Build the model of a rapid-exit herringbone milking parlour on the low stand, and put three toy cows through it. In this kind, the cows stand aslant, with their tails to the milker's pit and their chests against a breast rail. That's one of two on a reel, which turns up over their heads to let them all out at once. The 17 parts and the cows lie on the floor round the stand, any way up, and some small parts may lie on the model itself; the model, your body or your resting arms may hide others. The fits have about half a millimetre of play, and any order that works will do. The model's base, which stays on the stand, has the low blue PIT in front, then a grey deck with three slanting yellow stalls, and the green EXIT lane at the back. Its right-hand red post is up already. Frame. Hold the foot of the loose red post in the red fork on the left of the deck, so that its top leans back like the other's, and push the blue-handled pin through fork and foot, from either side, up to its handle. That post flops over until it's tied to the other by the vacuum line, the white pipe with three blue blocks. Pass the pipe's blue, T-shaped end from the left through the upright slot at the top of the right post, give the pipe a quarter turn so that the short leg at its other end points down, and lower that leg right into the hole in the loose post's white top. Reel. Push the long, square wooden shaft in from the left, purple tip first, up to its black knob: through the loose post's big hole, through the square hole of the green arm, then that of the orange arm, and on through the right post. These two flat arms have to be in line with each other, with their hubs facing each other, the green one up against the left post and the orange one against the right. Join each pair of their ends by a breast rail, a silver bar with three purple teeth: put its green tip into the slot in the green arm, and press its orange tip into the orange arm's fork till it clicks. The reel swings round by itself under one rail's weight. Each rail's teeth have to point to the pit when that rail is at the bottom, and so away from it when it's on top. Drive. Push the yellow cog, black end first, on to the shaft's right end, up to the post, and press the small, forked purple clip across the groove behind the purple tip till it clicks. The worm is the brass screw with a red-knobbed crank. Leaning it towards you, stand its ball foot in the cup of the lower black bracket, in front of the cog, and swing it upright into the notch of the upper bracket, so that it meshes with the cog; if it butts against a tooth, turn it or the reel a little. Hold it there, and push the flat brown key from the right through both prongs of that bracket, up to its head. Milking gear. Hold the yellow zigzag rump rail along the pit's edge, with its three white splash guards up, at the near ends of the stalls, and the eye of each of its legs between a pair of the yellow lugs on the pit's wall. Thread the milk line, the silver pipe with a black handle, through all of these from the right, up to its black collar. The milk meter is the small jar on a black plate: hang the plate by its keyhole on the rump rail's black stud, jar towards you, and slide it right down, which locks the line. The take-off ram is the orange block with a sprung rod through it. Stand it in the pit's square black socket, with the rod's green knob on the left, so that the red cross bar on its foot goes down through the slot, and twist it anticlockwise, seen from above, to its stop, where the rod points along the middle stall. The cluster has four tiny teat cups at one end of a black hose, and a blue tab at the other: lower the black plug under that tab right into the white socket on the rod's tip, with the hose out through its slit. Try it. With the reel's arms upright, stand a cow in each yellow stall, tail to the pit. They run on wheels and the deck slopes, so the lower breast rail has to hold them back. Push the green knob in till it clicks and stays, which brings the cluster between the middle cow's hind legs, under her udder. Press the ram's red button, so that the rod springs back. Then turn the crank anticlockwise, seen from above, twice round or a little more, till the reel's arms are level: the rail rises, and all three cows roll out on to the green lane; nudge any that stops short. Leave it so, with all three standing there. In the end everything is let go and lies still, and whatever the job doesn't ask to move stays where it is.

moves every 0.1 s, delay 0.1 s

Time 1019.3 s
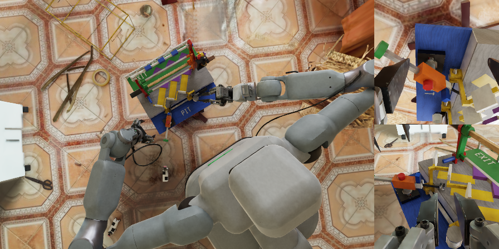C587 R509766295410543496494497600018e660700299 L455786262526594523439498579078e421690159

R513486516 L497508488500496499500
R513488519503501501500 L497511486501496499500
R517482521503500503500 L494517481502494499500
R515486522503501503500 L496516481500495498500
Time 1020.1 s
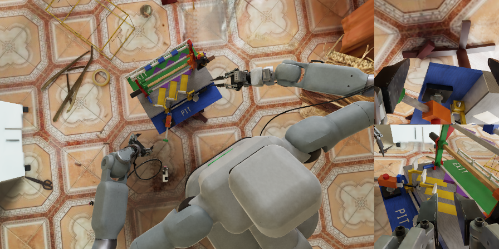C587 R523756310407536497493490599018e667686287 L450799248523592530427496568078e430697141

R518507534 L500528476500494499500
R518511535501499501500 L500528476500493499500
R519512530499498501500 L498528476500492499500
R523514529498498499500 L498528475500492498500
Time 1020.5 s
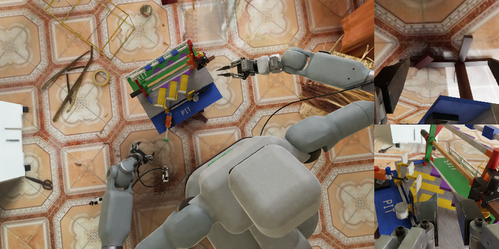C587 R530759322406534494490489599018e667686288 L449810240521592534420496560078e435698134

R526513525497497498500 L497528473500492499500
R528512523495496499500 L497528472500492499500
R530510519494495498500 L498526471501492499500
R532510517494496497500 L497525470501491499500
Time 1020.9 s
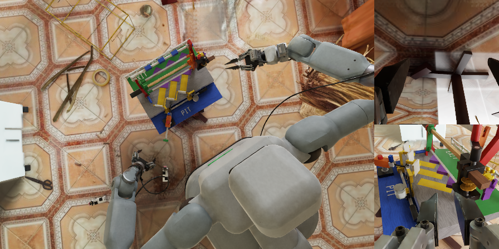C587 R540764329407535485483496598018e666689290 L448820230518591537414496551078e439698129

R529507515495496498500 L498524469501490498500e508491492
R526506511495496498500 L498523469501490498500e505490495
R514502508498498499500 L500524467500490499500
R505500506 L504524468500490499500
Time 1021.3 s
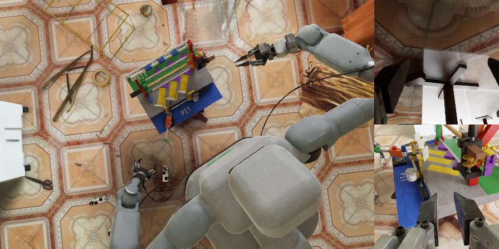C587 R551767333410536476476505597018e665691292 L447830220514589542408496539078e442696125

R500498502 L508524469500491499500
R500498501 L509525470501491499500
R500498501 L512525471501491498500e487498513
R500498501 L513526471500491498500e479499521
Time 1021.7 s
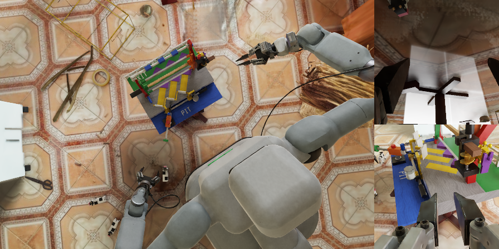C587 R552767333410536476476505597018e665691292 L450839209509588547404496526078e441695126

R500499501 L514526471499492499500
L515526470499493499500
L516526472500493498500
L515526472499494498500
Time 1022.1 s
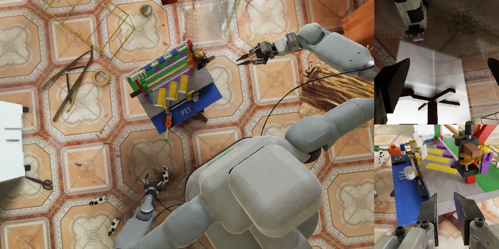C587 R552767334410536476476504597018e665691292 L455848201504587550401497513078e431697140

L512518477497498499500e485519533
L511514481498497499500e496518514
L507513487501495500500
L509514486500497499500
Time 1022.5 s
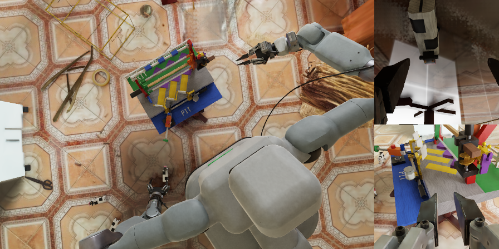C587 R552767334410536476476504597018e665691292 L459855194502587550400499506078e422706156

L506511487499498500500
L503509491500498500500e503511498
L504507493500498500500e504509494
L501506493500498500500
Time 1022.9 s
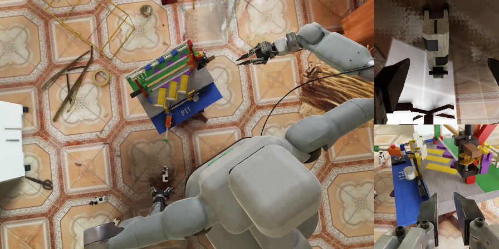C587 R552767334410536476476504597018e665691292 L462859190501587550400500503078e422712160

L502505494500498500500
L502506495
L503505495500498500500e504506494
L501504496e504503490
